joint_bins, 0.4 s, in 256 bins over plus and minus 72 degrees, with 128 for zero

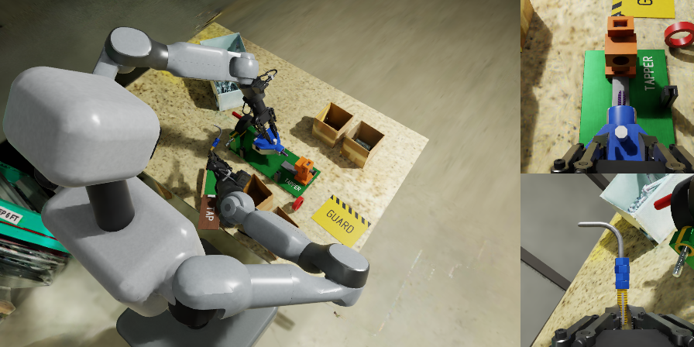R joints 2 49 -73 119 108 18 19, 393 172 131, 45 84 -31, 49 -52 -70, 10. L joints 135 66 -80 -67 -66 13 52, 580 40 126, 0 -50 -87, -100 1 0, 33. Camera -47 -406 1143, 41 33 -85, 63 -77 0

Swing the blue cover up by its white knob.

128 128 128 128 128 128 128 0 129 129 128 128 128 128 127 97
